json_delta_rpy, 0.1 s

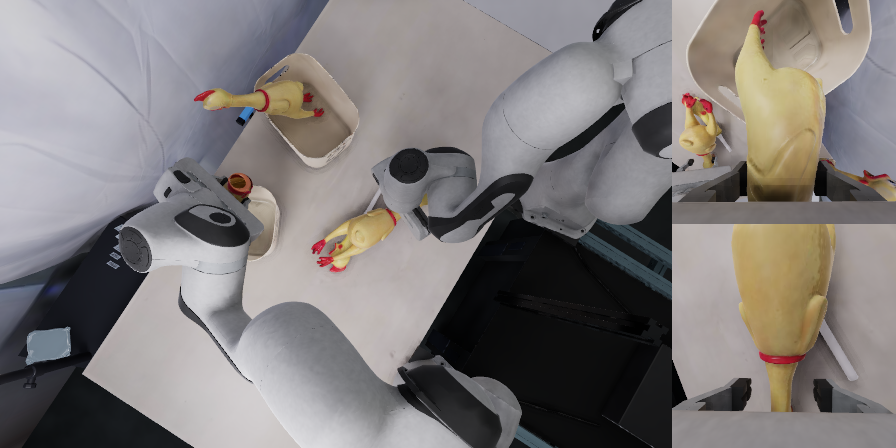R 292 -45 78, -17 8 -98, 89 -42 -18, 56. L 606 146 266, 0 -52 -85, 98 -17 10, 45. Camera 363 153 1092, 4 -8 -100, -84 -54 1

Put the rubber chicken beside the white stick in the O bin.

{"right": {"position": {"x": -2.1, "y": 0.5, "z": -9.3}, "grip": 0.71}, "left": {"position": {"x": 12.0, "y": 6.2, "z": -5.6}, "rotation": {"roll": -2.4, "pitch": 0.8, "yaw": 2.5}, "grip": 0.01}}
